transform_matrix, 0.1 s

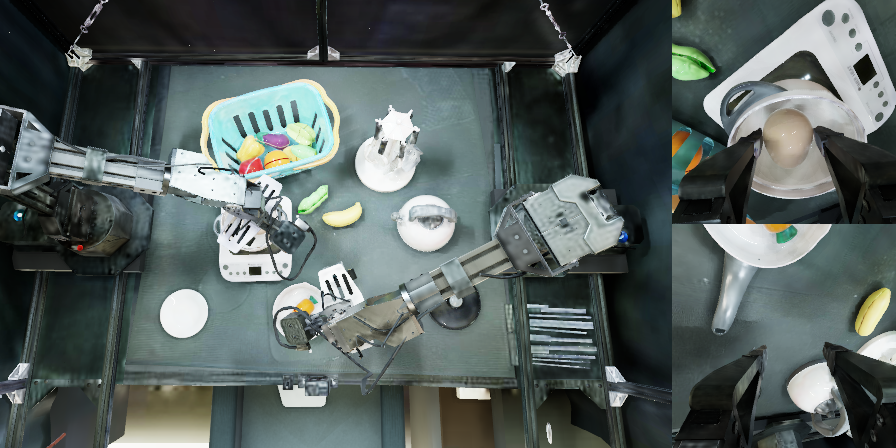R -140 -61 106, 31 -6 -95, 89 37 27, 49. L 2 129 79, 0 0 -100, -85 53 0, 44. Camera -197 -25 908, 23 -1 -97, 0 -100 1
right matrix: -0.333 0.891 0.309 -0.140 0.928 0.367 -0.058 -0.061 -0.165 0.268 -0.949 0.106; gripper: 0.049
left matrix: -0.527 -0.850 -0.004 0.002 -0.850 0.527 -0.005 0.129 0.006 0.001 -1.000 0.079; gripper: 0.044

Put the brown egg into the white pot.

right matrix: -0.334 0.890 0.310 -0.140 0.928 0.369 -0.059 -0.061 -0.167 0.268 -0.949 0.106
left matrix: -0.528 -0.849 0.011 -0.002 -0.849 0.529 0.009 0.136 -0.014 -0.004 -1.000 0.069; gripper: 0.000
